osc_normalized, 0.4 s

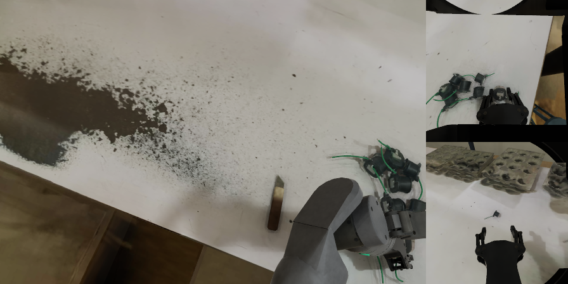R 465 -430 178, 73 33 -60, 39 -92 -3, 72. L 260 240 32, 16 -57 -81, -92 -38 9, 40. Camera 113 508 758, 29 11 -95, 30 -95 -1

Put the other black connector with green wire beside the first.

[0.000, 0.000, 0.000, 0.000, 0.000, 0.000, -1.00, 0.001, 0.001, -0.022, 0.004, -0.008, 0.000, -0.43]
